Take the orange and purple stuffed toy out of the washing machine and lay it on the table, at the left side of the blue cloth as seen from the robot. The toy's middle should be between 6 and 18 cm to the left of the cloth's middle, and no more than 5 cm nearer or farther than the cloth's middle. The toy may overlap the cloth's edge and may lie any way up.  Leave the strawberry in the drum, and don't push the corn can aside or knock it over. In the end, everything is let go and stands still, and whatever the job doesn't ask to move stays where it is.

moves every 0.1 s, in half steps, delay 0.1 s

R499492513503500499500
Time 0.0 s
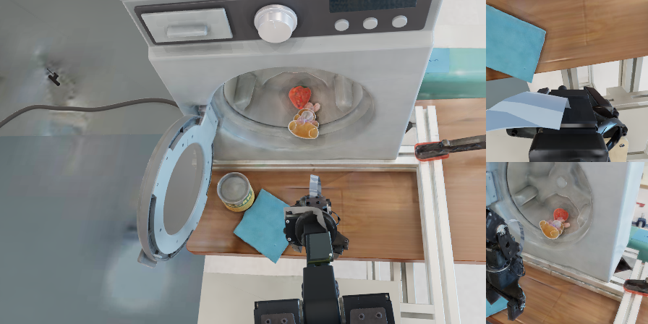C564 R498678291501600491403503524046

R498484525503496497500
R496466557509496493500
R494452584517496490500
R491448602526494485500
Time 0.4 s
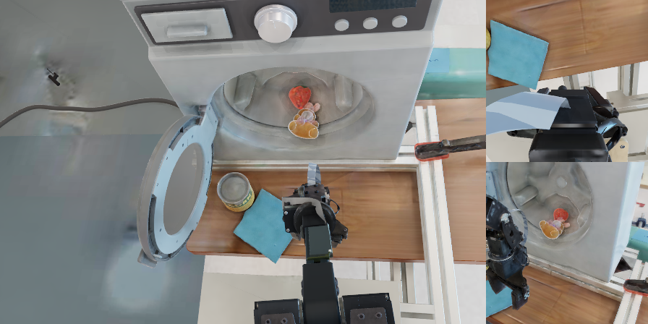C564 R498674298502600496404503527046

R488450608529494482500
R487456611530494480500
R487464611530494480500
R488474614527494483500
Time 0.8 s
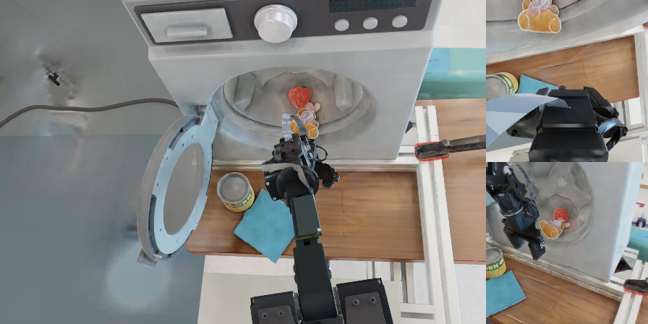C564 R498664320515597519405509529046

R486480618524494484500
R488492608518494488500
R489504595510494491500
R492512568505494493500
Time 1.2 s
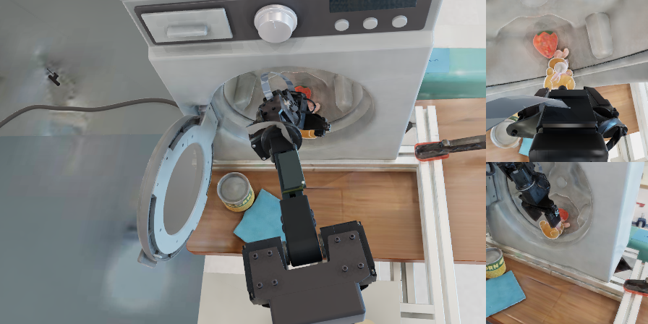C564 R497660341522592533405512530046

R494516547
R496510524
R495506513
R496504505
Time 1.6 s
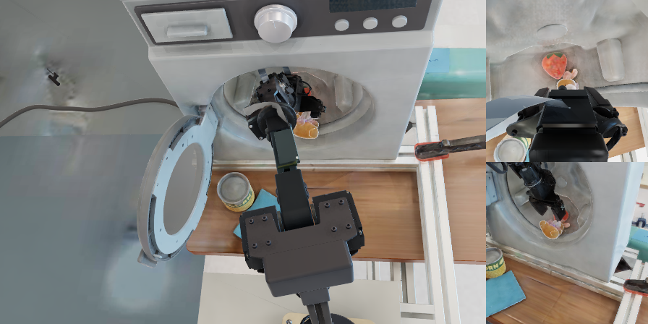C564 R497661349523591535405513529046

R495502507
R496504505
R495504507
R497504503
hold
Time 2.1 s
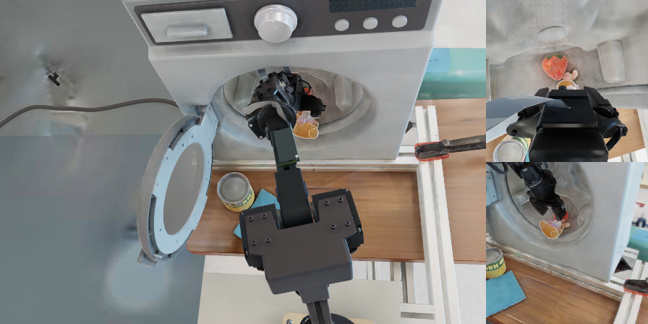C564 R497662349524591535405513529046

hold
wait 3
R502512505
R506524511
R509536515
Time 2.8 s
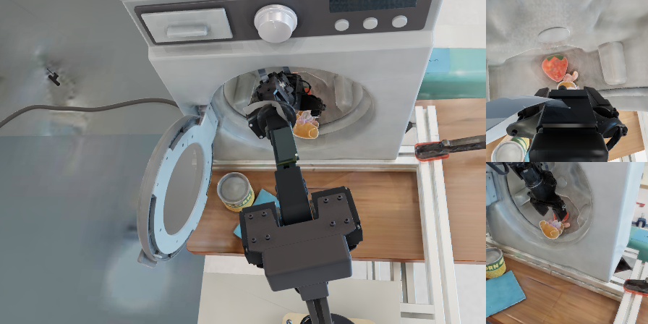C564 R497663350524590535405514528046

R509540515
R510532513
R510524508
R507514505
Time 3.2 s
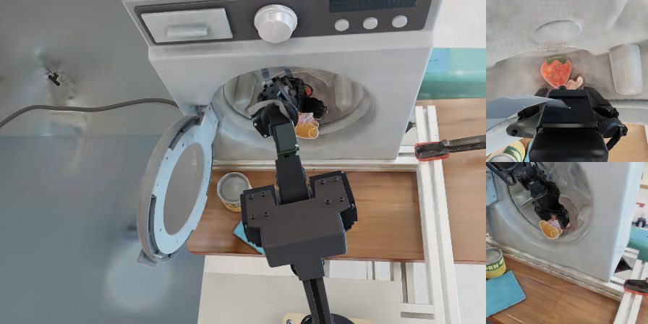C564 R498670352524591535405515526046

R505510504
R506506502500502500494
R504502502500502500494
R504500502499504502488
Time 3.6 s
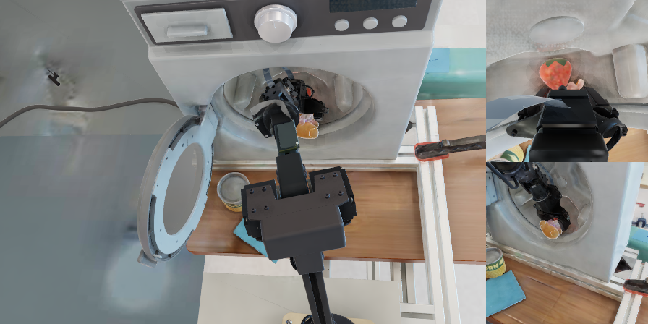C564 R498671353524591535405515526042

R502500501499502502488
R503500499500502500488
R503502497500502500488
R503500499499502502488
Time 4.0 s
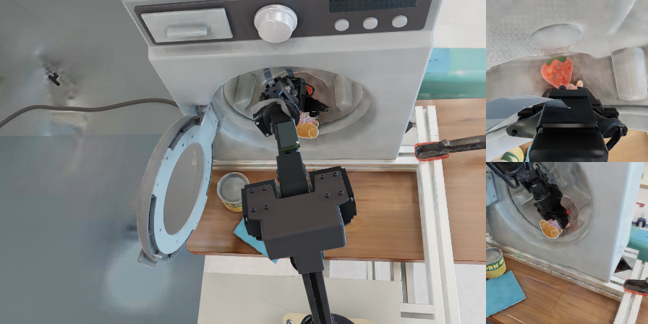C564 R498671354524590536405515526027

R501500498500502500488
R501500498500502500488
R501502498500502500494
R501500498500500500494
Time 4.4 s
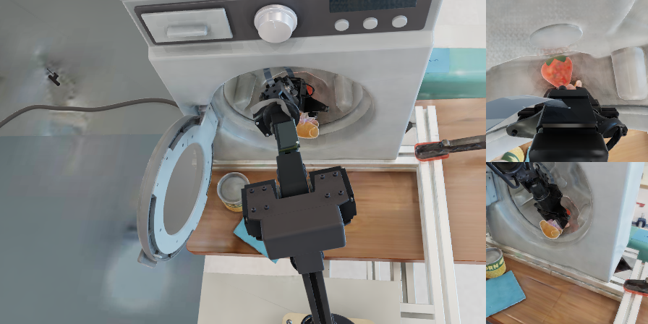C564 R498671354524590536405515526024

R501502498500500500494
R502500501500500500504
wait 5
R497490492
R493480484
R488468461
R483462435
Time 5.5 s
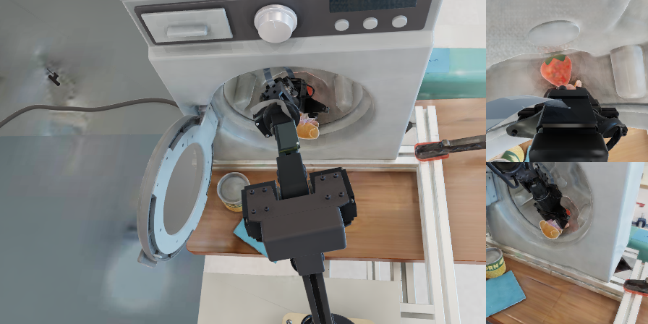C564 R498670352524590535405515527024

R476468410498522506500
R468478398495540513500
R468490405491554516500
R469498416490564520500
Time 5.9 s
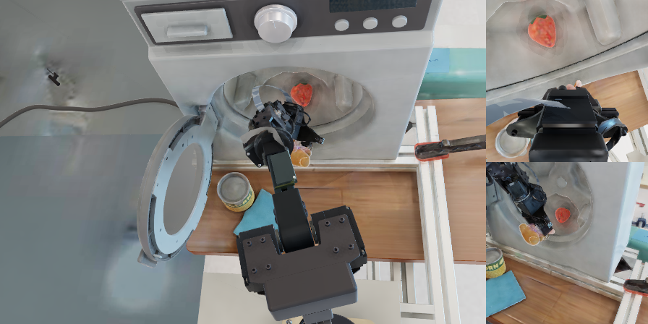C564 R495665336525593528412510547024

R469504427489566521500
R468508431489568521500
R467510437490568520500
R468514441490568520500
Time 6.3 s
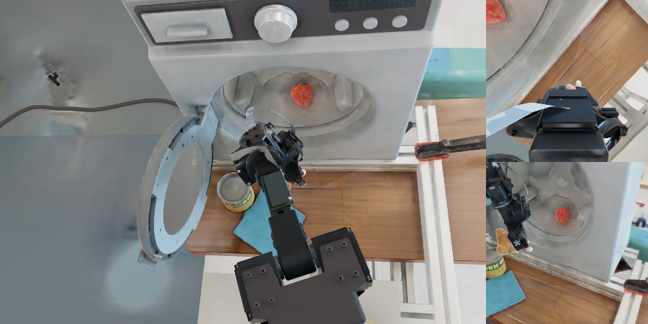C564 R489667323519598510446502584024

R466518445489566521500
R467520448489566521500
R464526451489568521500
R461528454489568521500
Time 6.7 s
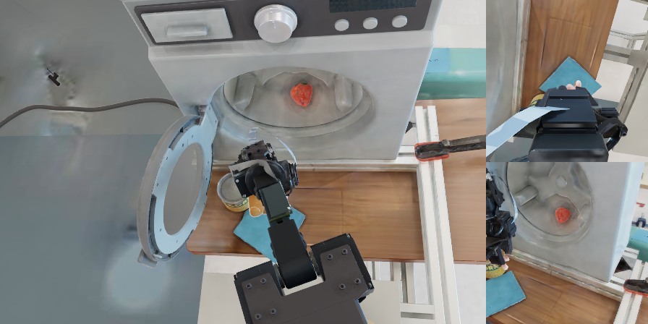C564 R483671313505600496495505600024

R457534463492568520500
R453540466491568522500
R447550470491566522500
R443558475489566521500
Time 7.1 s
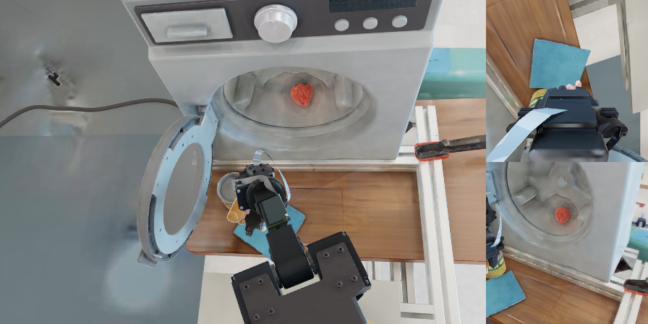C564 R474676308484599495545512589024

R438566481488550514500
R436570487491532507500
R445560491495512502500
R457544495
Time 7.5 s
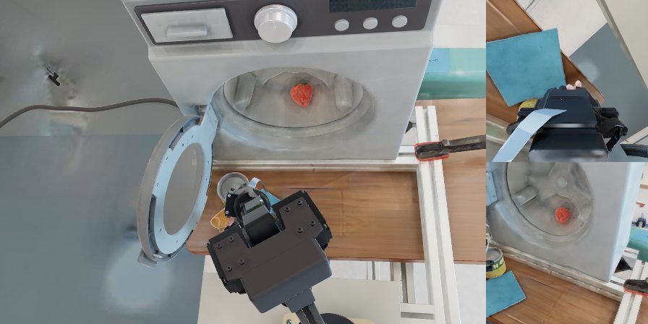C564 R463689305473596496570523568024

R466528503
R473520502
R484510502
R489504500
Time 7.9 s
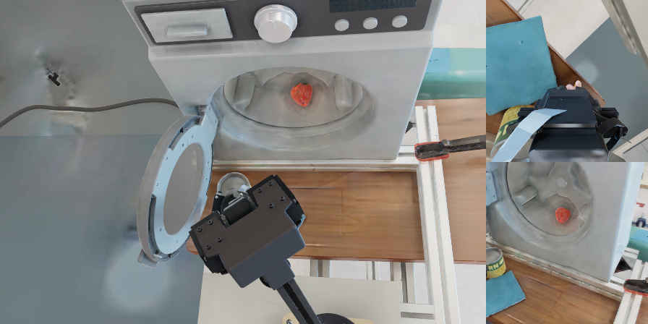C564 R459694305473596495571523567024

R493500501
R493500501
R493500501
R493500501
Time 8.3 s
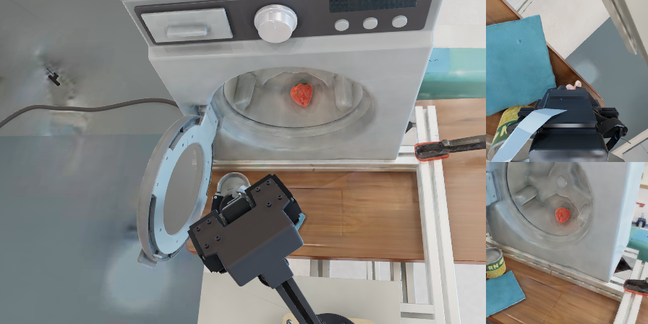C564 R458695305473596495571523567024

R495498502
R497500501
hold
hold
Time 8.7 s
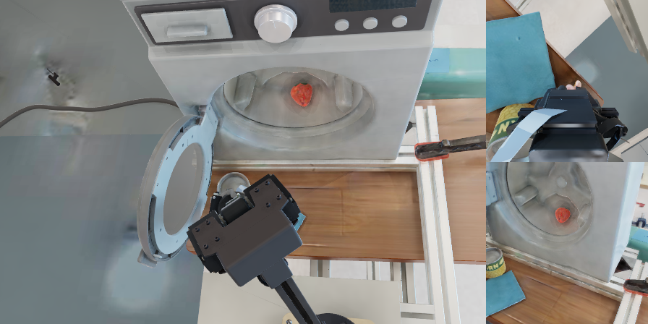C564 R457695306473596496570523568024

hold
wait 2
R500500500500500500518
R500500500500500500518
R500500500500500500512
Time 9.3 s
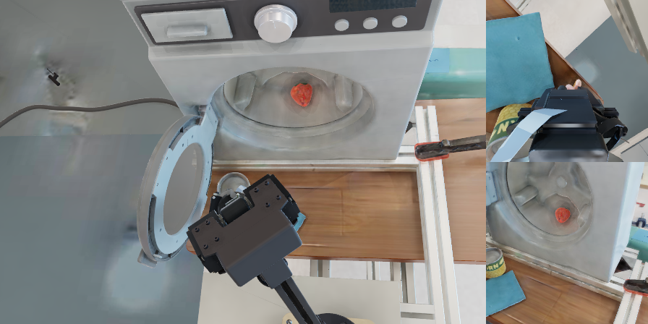C564 R457695306473596496570523568035

hold
hold
hold
hold
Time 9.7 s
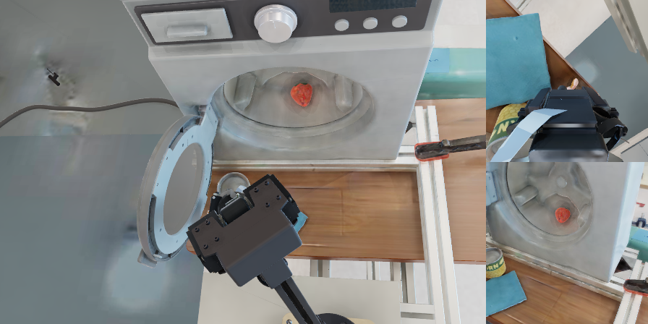C564 R457695306473596496570523568041

R506484500
R514470502
R539446501
R557420504
R578416506
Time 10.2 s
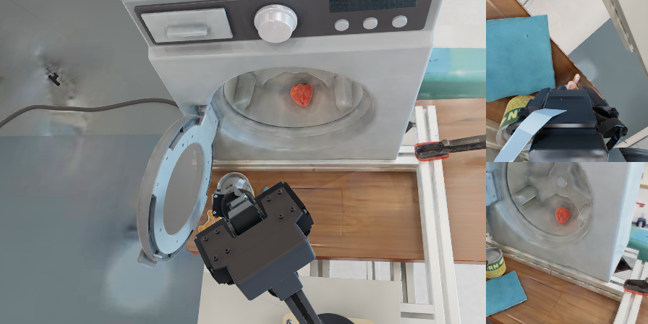C564 R461688307473596496568522570041

R588424508
R574448504498506499500
R553466502
R529486497
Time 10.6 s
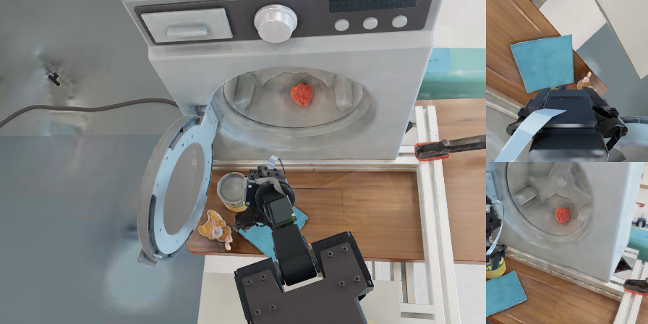C564 R474675309472596497570523567041

R514496493
R507500492
R506500490
R506500492
R506500492
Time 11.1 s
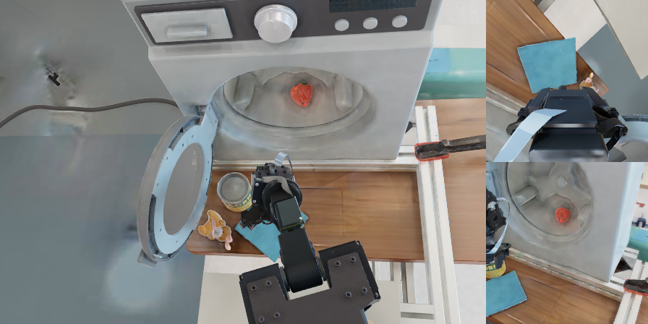C564 R476674309472596497571523567041

R505500493
R502500496
R501500498
hold
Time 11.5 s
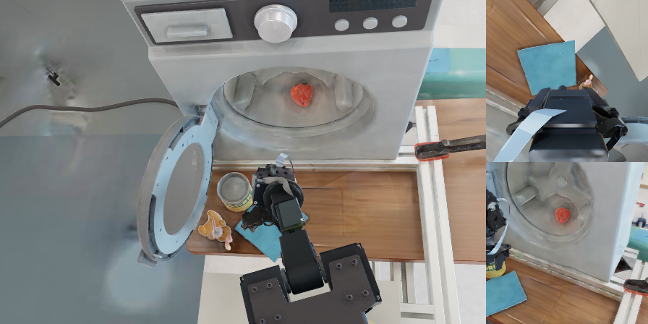C564 R476674308472596496571523567041

hold
hold
hold
hold
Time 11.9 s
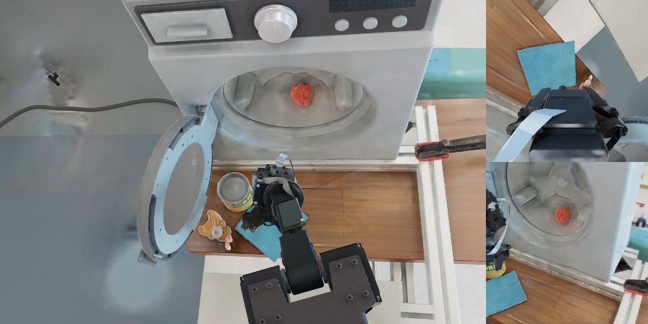C564 R476674308472596496570523567041

hold
hold
hold
hold
